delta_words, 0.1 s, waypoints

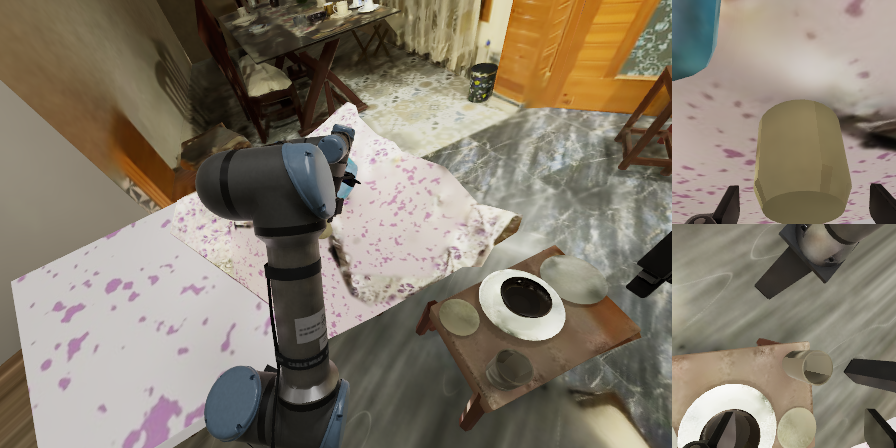R 372 433 173, -31 91 -27, -89 -37 -26, 87. L -199 711 647, -43 82 -39, 68 0 -73, 87. Camera 785, -15 75 64, 98 20 0

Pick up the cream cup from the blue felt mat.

R right 0 tipaway 0 open 1 L left 8 down 16 near 8 tipaway 0 open 1
